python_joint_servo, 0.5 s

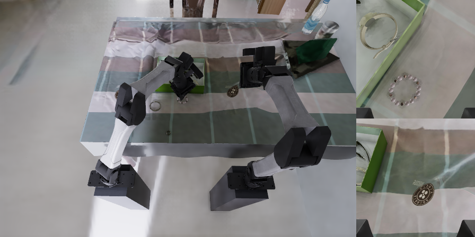R joints 4 85 79 -42 -1 -1, 375 -274 210, 67 7 -74, 10 -99 0, 30. L joints -35 136 126 -63 8 21, 403 13 75, 17 -28 -95, -84 -54 1, 32. Camera -181 8 886, 49 1 -87, 2 -100 0
right.servo_j([0.075, 1.480, 1.380, -0.734, -0.015, -0.018])
right.gripper.move(0.030)
left.servo_j([-0.609, 2.381, 2.208, -1.092, 0.132, 0.367])
left.gripper.move(0.032)

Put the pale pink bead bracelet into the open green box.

right.gripper.move(0.031)
left.servo_j([-0.621, 2.357, 2.193, -1.086, 0.131, 0.386])
